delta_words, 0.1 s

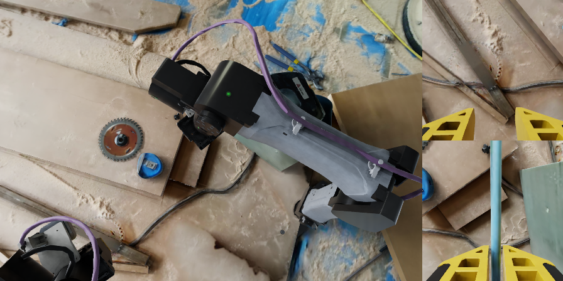R -15 546 185, -12 97 20, 77 -3 64, 6. L -241 564 -70, -23 91 34, 83 0 56, 28. Camera 769, 0 96 27, 100 0 0

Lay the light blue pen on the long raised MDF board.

R left 71 down 50 away 26 tipaway 3 cw 1 tipleft 1 close 6 L right 0 tipaway 0 close 1
